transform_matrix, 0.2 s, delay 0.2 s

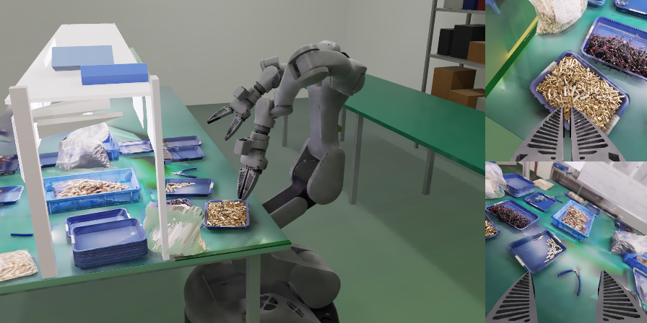R 366 -260 216, 76 2 -64, 34 -86 37, 119. L 402 162 84, 35 15 -92, 40 -92 0, 11. Camera 948 1693 812, -32 -88 -34, -94 34 0
right matrix: 0.547 0.341 0.765 0.366 0.505 -0.863 0.023 -0.260 0.668 0.374 -0.644 0.216; gripper: 0.119
left matrix: 0.846 0.400 0.351 0.402 0.372 -0.916 0.149 0.162 0.381 0.005 -0.925 0.084; gripper: 0.011

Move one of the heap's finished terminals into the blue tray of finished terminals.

left matrix: 0.816 0.448 0.366 0.407 0.408 -0.894 0.184 0.163 0.410 0.000 -0.912 0.086
